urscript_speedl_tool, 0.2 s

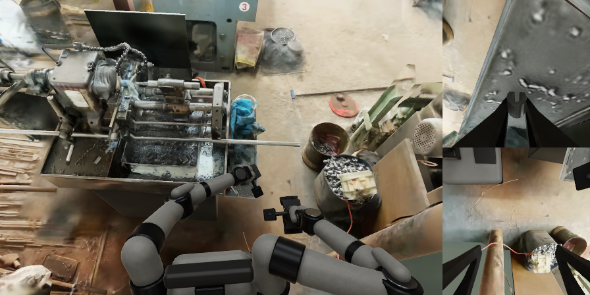R 252 1078 270, -8 99 12, -6 -13 99, 89. L 122 1240 502, 2 97 25, -90 12 -42, 19. Camera 1223, 0 88 47, 100 0 0

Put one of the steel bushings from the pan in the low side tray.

speedl(in_tool([0.000, 0.000, 0.000, 0.00, 0.00, 0.00]), a=5) # right
rq_move(4) # right
speedl(in_tool([0.000, 0.000, 0.000, -0.01, -0.01, 0.02]), a=5) # left
rq_move(148) # left
